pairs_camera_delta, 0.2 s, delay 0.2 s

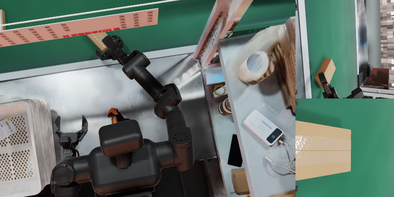R -237 -304 2001, -53 -43 73, 72 -68 12, 108. L -361 67 1742, -3 -91 41, 100 -3 1, 108. Camera 1992, 0 -17 -99

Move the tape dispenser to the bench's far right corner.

R: position x=+5 y=+3 z=-14 rotation rx=+0.1 ry=+0.0 rz=+0.0
